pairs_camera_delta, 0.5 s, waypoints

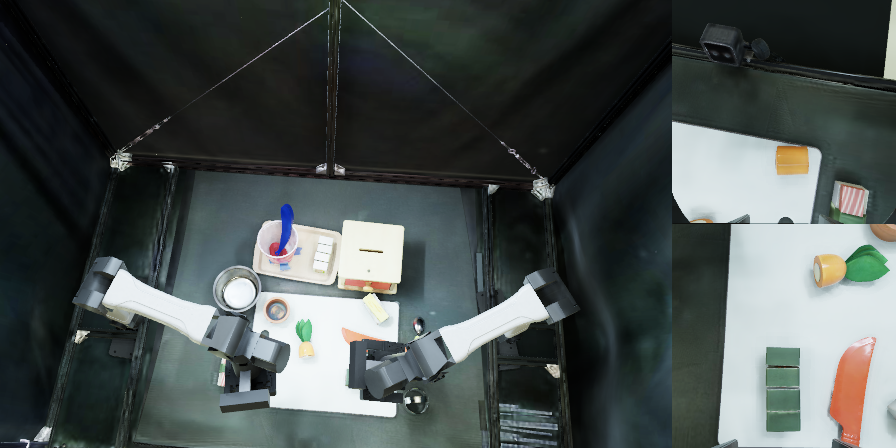R 108 339 1178, -45 31 83, 5 -93 38, 74. L -175 331 1158, 6 75 66, -99 11 -2, 55. Camera 1324, 2 -38 -93

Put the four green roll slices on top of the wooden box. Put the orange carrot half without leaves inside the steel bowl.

R: position x=-1 y=+0 z=+0 rotation rx=+0.3 ry=-0.4 rz=-0.6 | L: position x=-7 y=+4 z=+16 rotation rx=+1.4 ry=-2.3 rz=+1.6 grip=+1
